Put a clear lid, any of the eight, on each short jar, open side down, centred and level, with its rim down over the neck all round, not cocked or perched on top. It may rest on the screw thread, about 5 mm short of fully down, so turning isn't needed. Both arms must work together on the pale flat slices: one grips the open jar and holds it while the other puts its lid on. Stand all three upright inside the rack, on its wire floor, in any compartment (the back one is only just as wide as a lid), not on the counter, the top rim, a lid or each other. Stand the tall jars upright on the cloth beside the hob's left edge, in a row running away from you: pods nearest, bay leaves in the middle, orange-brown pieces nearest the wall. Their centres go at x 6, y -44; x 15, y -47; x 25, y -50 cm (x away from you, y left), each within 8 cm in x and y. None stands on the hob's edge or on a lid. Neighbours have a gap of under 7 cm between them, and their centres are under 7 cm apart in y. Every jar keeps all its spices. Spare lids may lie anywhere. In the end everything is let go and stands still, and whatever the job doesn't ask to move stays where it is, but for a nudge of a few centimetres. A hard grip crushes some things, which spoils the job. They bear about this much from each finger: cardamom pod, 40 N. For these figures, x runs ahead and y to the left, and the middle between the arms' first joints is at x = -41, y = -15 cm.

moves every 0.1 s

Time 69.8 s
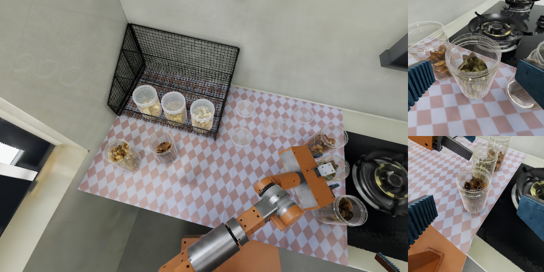C568 R619629231473563573593499535088e685615123 L596638282583551524528500404087e477607211

L469467493
L473471494e481509495
L482480496e490506495
L489488498
L494496498
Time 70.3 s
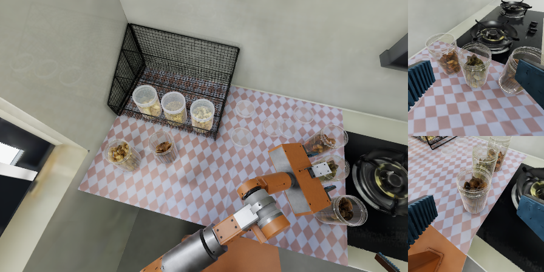C568 R619629231473563573593499535088e685615123 L586627279583551524527501404087e468611210

hold
hold
hold
hold
hold
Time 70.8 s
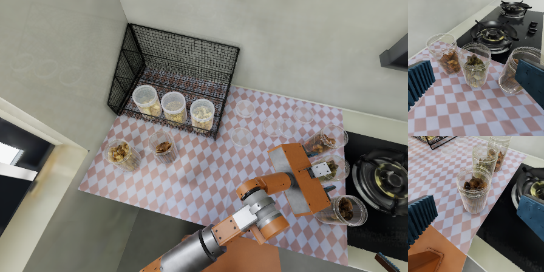C568 R619629231473563573593499535088e685615123 L585627279583551524528501404087e468611210

hold
hold
hold
hold
hold
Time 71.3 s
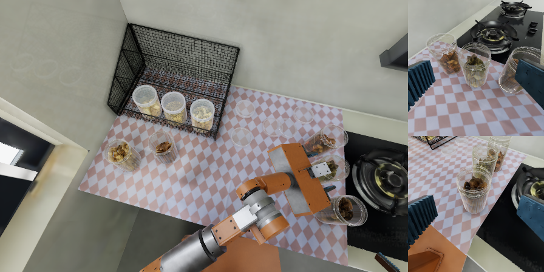C568 R619629231473563573593499535088e685615123 L585627279583551524528501404087e468611210

hold
hold
hold
hold
hold
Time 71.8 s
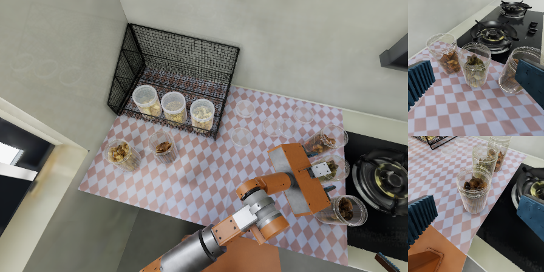C568 R619629231473563573593499535088e685615123 L585627279583551524528501404087e468611210

done
